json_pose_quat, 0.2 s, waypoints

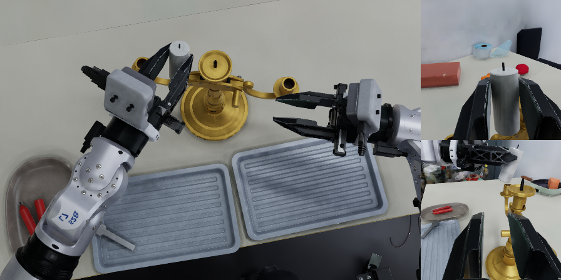R 306 -75 197, 34 94 0, 94 -34 0, 22. L 387 43 235, 75 -66 -2, -66 -75 4, 24. Camera 142 50 822, 22 -4 -97, -19 -98 0
{"right": {"position": [0.306, -0.075, 0.197], "rotation": [0.408, -0.580, -0.406, -0.577], "gripper": 0.022}, "left": {"position": [0.387, 0.043, 0.235], "rotation": [0.260, 0.673, -0.241, 0.650], "gripper": 0.024}}

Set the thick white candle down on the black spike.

{"right": {"gripper": 0.023}, "left": {"position": [0.384, 0.017, 0.265], "rotation": [0.279, 0.599, -0.248, 0.708], "gripper": 0.011}}
